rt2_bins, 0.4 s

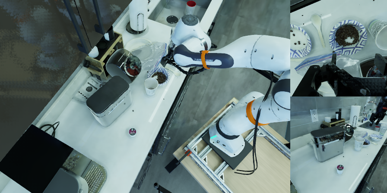R 476 35 224, 19 3 -98, -5 100 2, 74. Camera 49 576 1105, 35 -30 -89, -65 -76 0

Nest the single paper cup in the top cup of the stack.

0 118 192 103 114 134 166 157
